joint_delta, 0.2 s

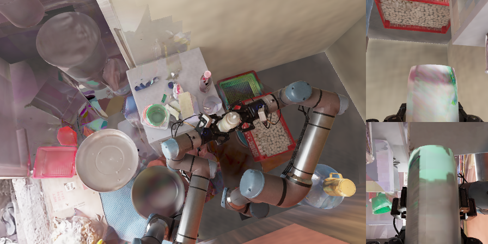R joints 56 -78 54 11 -40 -169, 437 -114 801, -8 99 -14, -100 -8 0, 64. L joints 57 -95 101 -161 -135 19, 439 -134 753, 14 -95 -29, 99 14 0, 64. Camera 266 142 1705, 25 -9 -96, -31 -95 0

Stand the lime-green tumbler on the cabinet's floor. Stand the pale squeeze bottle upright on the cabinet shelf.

R500500500500500500461 L500500500500500500522
